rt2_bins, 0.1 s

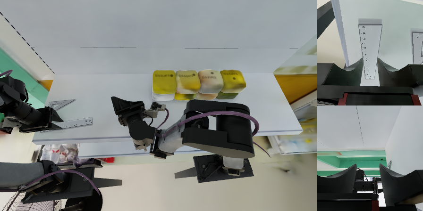R 248 95 128, 95 31 -1, 0 -1 -100, 51. L 217 356 23, 1 0 -100, 99 10 0, 31. Camera -32 -10 618, 46 -9 -88, -10 -99 5

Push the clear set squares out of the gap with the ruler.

0 128 128 128 128 128 128 107 129 128 130 128 127 128 202
